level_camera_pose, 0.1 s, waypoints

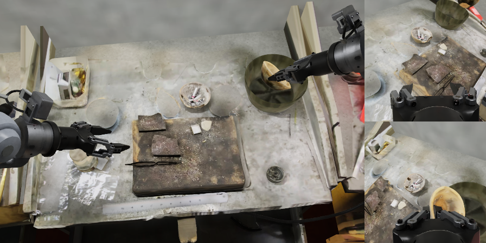R 200 674 493, -56 77 32, 70 23 67, 9. L -184 724 354, 60 73 33, 69 -27 -67, 78. Camera 864, -3 87 48, 100 4 0
R550669373444577532570523567009 L454681339560573533569473433078

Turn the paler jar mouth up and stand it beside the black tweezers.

R554675386472592529559493581000 L429686336529590533583493445074
